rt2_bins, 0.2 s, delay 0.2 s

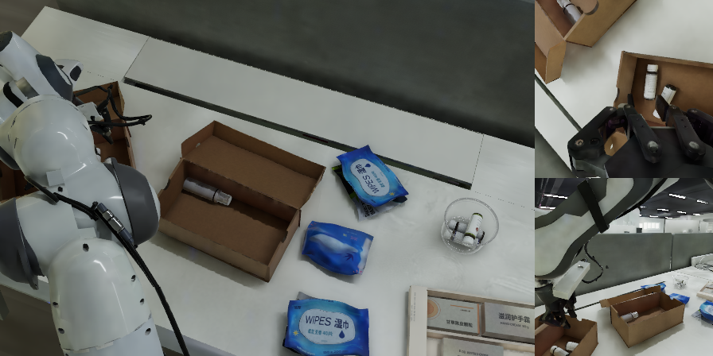R 566 447 121, 12 -30 -95, -66 68 -30, 33. Camera -11 -160 1253, 47 17 -86, 34 -94 0

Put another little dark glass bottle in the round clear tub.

0 127 132 127 128 128 127 153
